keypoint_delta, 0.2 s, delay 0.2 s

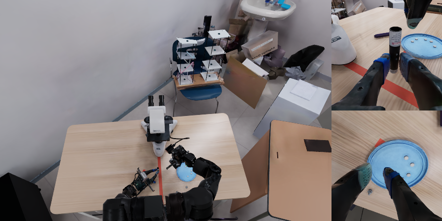R 45 1203 411, -1 100 0, 78 0 63, 18. L -80 1205 372, 80 0 61, 61 0 -80, 12. Camera 1285, -2 83 56, 100 2 0

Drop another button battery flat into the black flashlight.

R541530510498500498507499502 L500500500493500509507500491
